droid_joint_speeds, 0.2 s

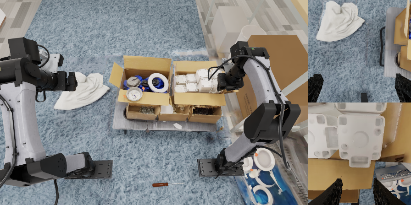R joints -4 99 94 -80 -1 -4, 333 -326 175, 9 1 -100, -1 -100 -1, 42. L joints 13 77 98 -84 6 10, 276 356 305, 47 1 -88, 2 -100 0, 94. Camera -93 24 845, 47 -3 -88, -2 -100 2

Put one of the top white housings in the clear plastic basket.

[0.00, 0.00, 0.00, 0.00, 0.00, 0.00, 0.57, 0.00, 0.00, 0.00, 0.00, 0.00, 0.00, 0.00]
